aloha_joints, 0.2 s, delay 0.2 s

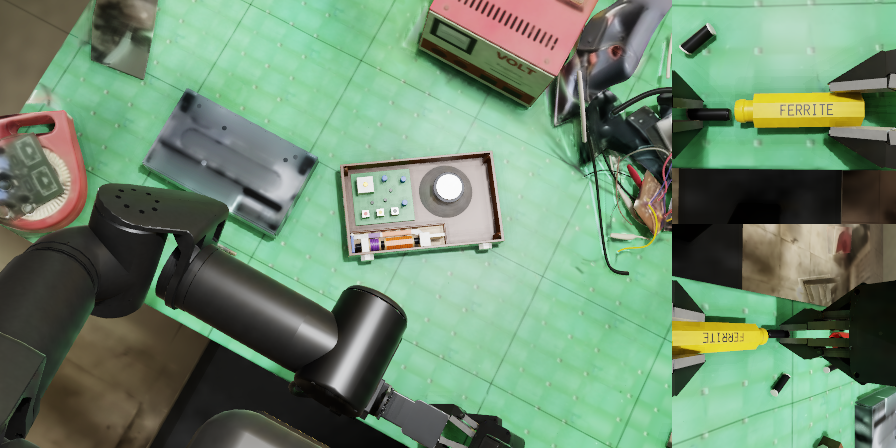R joints -15 -61 81 -92 -14 -18 22, 168 -144 21, -1 79 -61, 100 1 0, 25. L joints -36 15 -89 -108 50 88 17, 162 -16 22, -1 -9 -100, -100 -1 1, 9. Camera 202 35 1059, 14 8 -99, 48 -88 0
[-0.622, 0.268, -1.562, -1.878, 0.881, 1.529, 0.291, 0.09, -0.265, -1.060, 1.419, -1.598, -0.251, -0.322, 0.387, 0.24]

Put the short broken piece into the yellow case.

[-0.633, 0.264, -1.568, -1.873, 0.892, 1.524, 0.302, 0.00, -0.265, -1.060, 1.419, -1.598, -0.251, -0.322, 0.387, 0.00]
